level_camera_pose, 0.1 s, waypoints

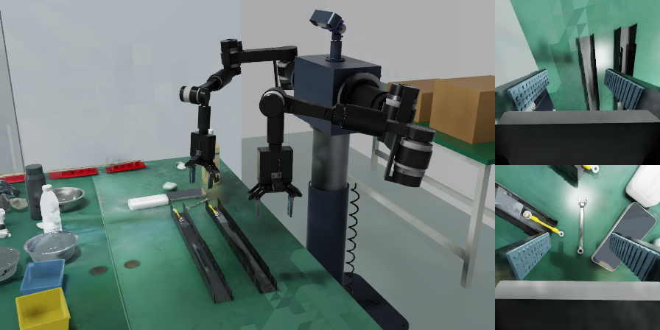R -180 783 1911, -7 99 -10, -78 1 62, 83. L 76 665 1387, 0 100 0, -99 0 -16, 83. Camera 859, 0 34 94, 100 0 0
R455696728493599490422501562083 L519666597500600500401500484083

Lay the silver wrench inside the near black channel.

R455697728493599490421501562077 L519666597500600500401500484084
